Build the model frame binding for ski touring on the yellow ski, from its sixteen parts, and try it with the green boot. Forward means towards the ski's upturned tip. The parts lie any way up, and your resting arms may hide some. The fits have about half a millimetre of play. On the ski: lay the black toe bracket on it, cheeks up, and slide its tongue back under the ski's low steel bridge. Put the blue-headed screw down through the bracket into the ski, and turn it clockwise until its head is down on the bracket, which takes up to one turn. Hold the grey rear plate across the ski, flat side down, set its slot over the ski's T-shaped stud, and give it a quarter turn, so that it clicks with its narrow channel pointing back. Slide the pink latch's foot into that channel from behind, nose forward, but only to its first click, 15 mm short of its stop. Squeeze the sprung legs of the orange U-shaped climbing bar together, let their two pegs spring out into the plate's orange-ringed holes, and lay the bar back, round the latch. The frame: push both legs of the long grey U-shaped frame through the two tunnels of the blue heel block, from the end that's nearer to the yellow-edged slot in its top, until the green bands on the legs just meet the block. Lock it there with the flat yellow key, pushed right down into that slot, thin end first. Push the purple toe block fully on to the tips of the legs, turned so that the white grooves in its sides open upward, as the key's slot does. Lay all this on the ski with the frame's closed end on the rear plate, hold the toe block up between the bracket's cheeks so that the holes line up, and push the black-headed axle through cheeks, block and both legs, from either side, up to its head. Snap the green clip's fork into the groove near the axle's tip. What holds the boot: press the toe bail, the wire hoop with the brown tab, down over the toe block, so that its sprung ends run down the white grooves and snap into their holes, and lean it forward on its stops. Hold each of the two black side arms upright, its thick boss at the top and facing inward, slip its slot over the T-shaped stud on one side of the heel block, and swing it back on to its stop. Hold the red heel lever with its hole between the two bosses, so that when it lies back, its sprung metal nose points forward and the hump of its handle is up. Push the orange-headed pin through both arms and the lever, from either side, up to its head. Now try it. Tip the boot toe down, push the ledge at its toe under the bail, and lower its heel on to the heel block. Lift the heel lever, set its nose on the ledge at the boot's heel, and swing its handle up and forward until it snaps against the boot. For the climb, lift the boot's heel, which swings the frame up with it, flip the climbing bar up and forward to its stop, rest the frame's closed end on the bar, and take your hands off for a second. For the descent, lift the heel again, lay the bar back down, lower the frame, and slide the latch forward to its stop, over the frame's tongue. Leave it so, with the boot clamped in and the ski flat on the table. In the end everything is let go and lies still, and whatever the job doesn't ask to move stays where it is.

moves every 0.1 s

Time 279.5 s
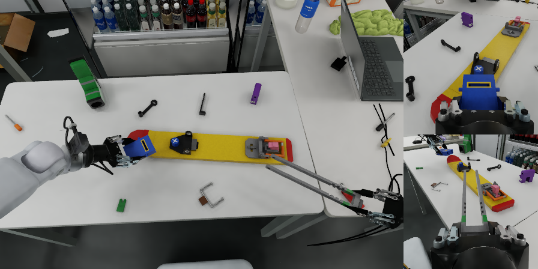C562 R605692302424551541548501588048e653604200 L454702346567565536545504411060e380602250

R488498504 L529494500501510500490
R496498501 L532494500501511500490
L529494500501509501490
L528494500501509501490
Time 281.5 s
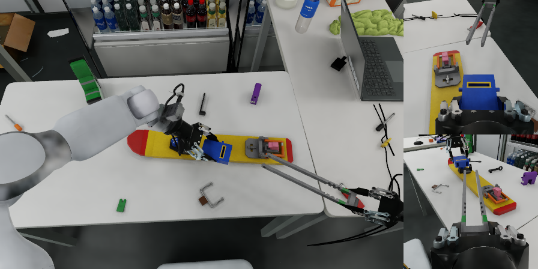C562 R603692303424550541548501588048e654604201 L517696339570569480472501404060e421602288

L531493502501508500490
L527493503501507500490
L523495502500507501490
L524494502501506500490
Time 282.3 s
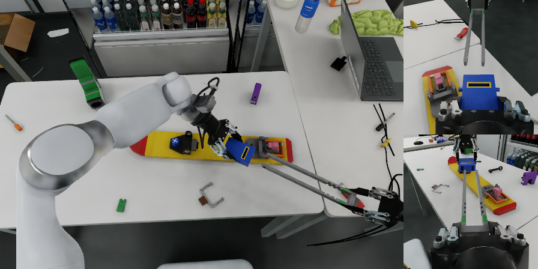C562 R603691303424550541548501588048e654604201 L532694338564570469456500410060e437607294

L510495502500502500490
L510496503501502500490
L508496502
L508496502500502499490e506508501
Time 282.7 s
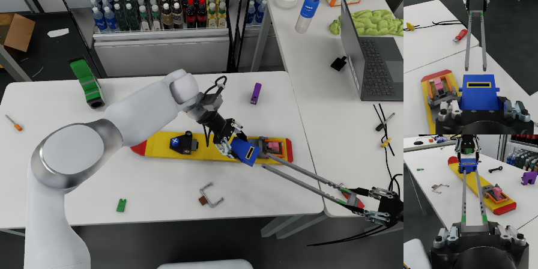C562 R603691303424550541548501588048e654604201 L535693338563570467454500411060e441607294

L507497502e505509501
L506497504
L502497503
L500497503
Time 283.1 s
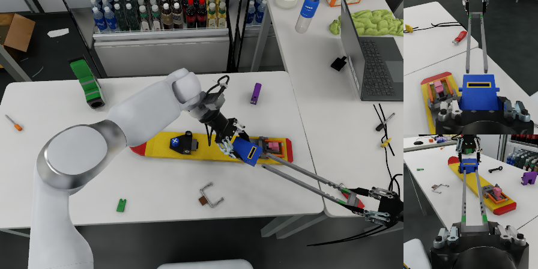C562 R603691303424550541548501588048e654604201 L537693338563570466452500412060e442610295

L501497502
L501497502
L501497502
L500498502
L500498502
L500498501
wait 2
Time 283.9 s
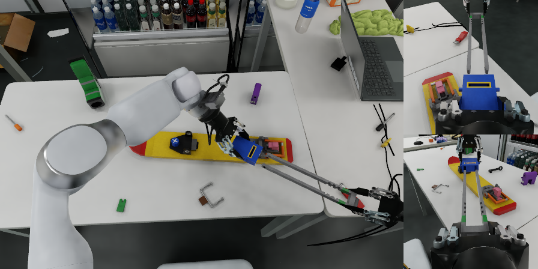C562 R603691303424550541548501588048e654604201 L537692339563570466452500412060e442609295

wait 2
R495498503
R491496505500500499490
R491495505
R492497504
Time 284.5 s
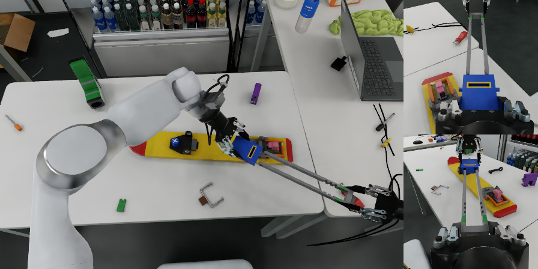C562 R600690304425551541548500588048e654604201 L537693339563570466452500412060e442609295

R494499504
R493499504
R492500504
R492500503
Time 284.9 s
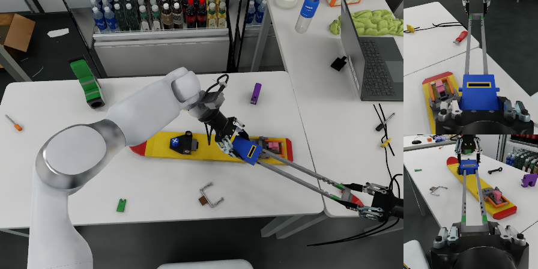C562 R599690305425551541548500588048e654604201 L536693339563570466453500412060e441609295

R492500503
R493499503 L502500499
R494499502 L503499499
R495499501 L503499498
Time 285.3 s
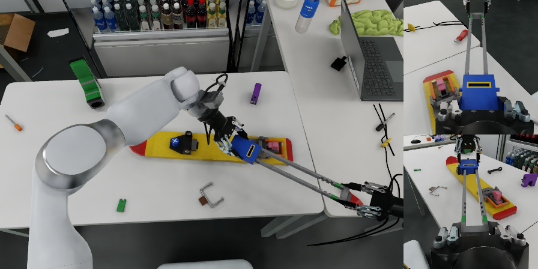C562 R598690306425552542549500587048e654605201 L536693340563570467453500412060e441609295

R495499501 L503499497
R495499501 L503499497
R495499501 L503499498
R495499501 L503500497
R495499501 L503500497
R495499501 L503499497
R495499501 L503499497
R495499501 L503500498
R495499501 L503500498
R495499501 L503499498
R497500499 L502499498
R499501498 L502500498
R501501498 L503500498
R502502497 L502500498
R501502498
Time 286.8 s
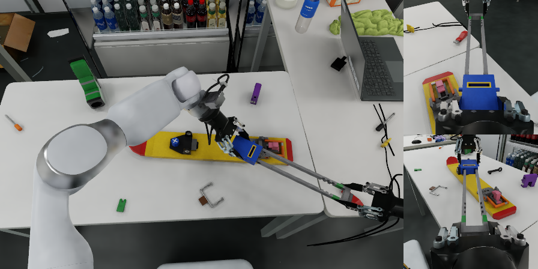C562 R599690306425551542548500588048e654605201 L537693339563570466453500412060e442609295

R499501499
R499501499
R499501499
R499501499
R499501499
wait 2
R500500497499499500490
R501499494
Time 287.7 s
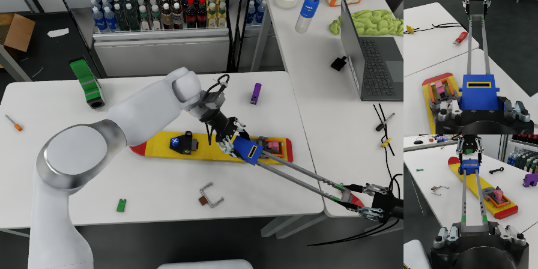C562 R599691305424551540547501588048e654605201 L537692339563570466452500412060e442609295

R500499497
R499500499
R499499501
R500499502
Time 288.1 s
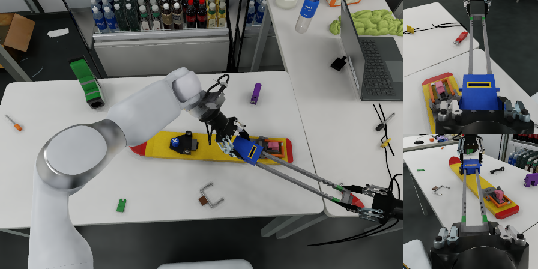C562 R599690304424551540547501588048e654604201 L537692339563570466452500412060e442609295

R499500501
R499501500
R499501499
R498500499
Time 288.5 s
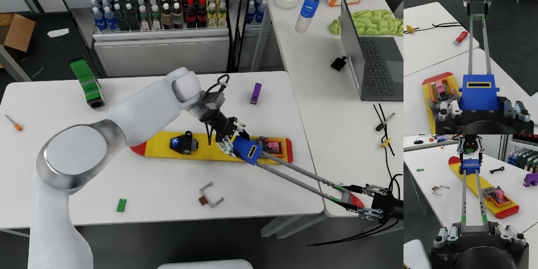C562 R599691304424551540547501588048e654604201 L537693339563570466453500412060e442609295

R499498500
R500497501
R500499502
R500500502
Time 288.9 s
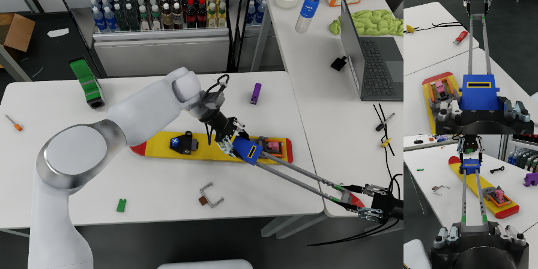C562 R598691304424552540547501588048e654604201 L537693339563570466453500412060e442609295

R500500501
R499501499
R499499499
R499497498
R500498500
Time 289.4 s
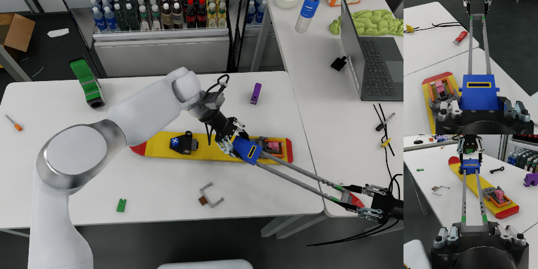C562 R598691304424552540548501588048e654604201 L537693339563570466452500412060e442609295

hold
R500500502
R500502502
R500501500
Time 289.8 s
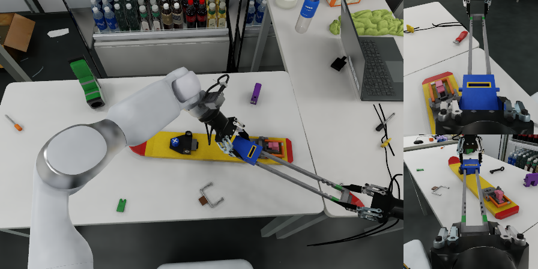C562 R598691305424551540547501588048e654605201 L537693339563570466453500412060e442609295

R499499499
R499498498
R499497498
R499499500
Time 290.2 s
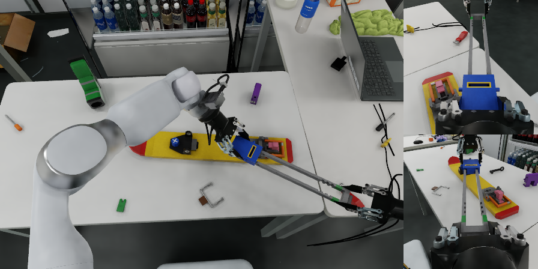C562 R598690304424552540548501588048e654604201 L537693339563570466453500412060e442609295

R500501502
hold
hold
R499499499
R498498498
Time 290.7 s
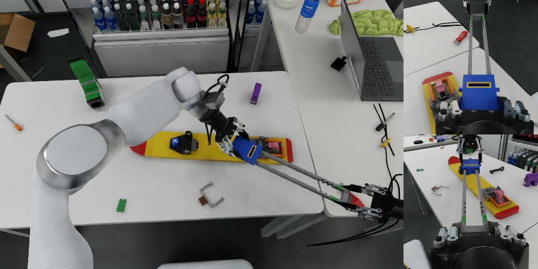C562 R598691305424552540548501588048e654605201 L537693339563570466453500412060e442609295

R498498499
R499499499
R499500501
R500502502
R500500501
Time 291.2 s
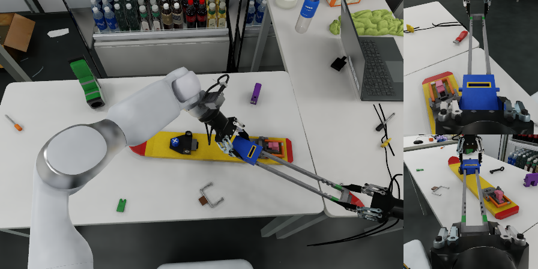C562 R598691305424551540547501588048e654605201 L537693339563570466453500412060e442609295

R499499500
R499498499
R498498498
R498499499
R498500501
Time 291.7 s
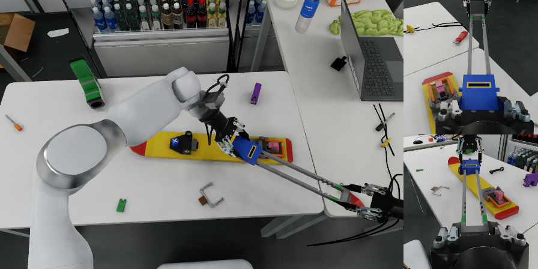C562 R598690305424551541548501588048e654604201 L537693339563570466453500412060e442609295

R497500501
R496500501
R496500501
R496500501
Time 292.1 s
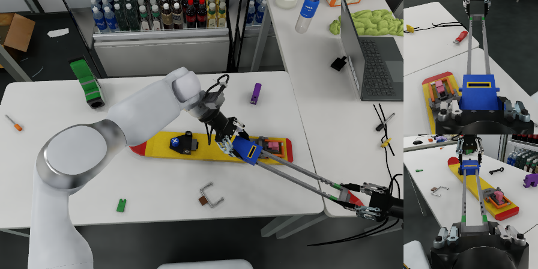C562 R597690305424551541548501588048e654605202 L537693339563570466453500412060e442609295

R496500501
R497500500
R498500500
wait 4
R491500503
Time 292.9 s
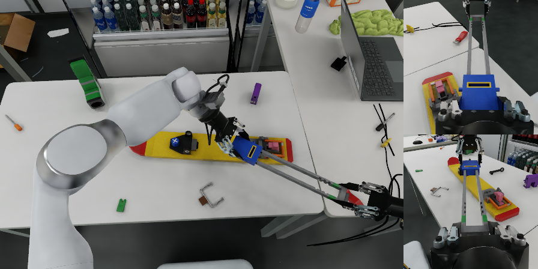C562 R596690306425552541548501588048e654605202 L537693339563570466453500412060e442609295

R484501508
R475500513
R470500516
R467499517
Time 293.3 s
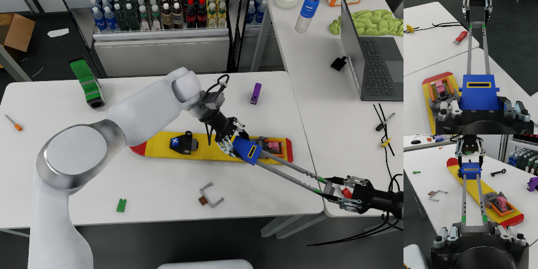C562 R586691311425552540548501588048e654608206 L537693339563570466453500412060e442609295

R467498517
R478498511
R478498511
R472498515
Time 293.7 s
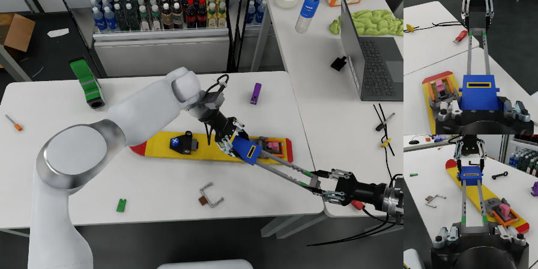C562 R576692317425552540548501588048e655612212 L536693339563570466453500412060e442609295

R477497511
R477497511
R471498515
R478498511
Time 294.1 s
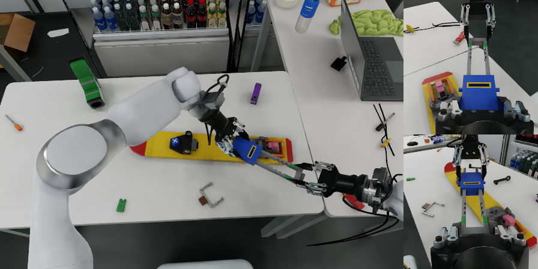C562 R567692322425552540548501588048e655617218 L537693339563570466452500412060e442609295

R479498510
R473499514
R478499510
R482498509
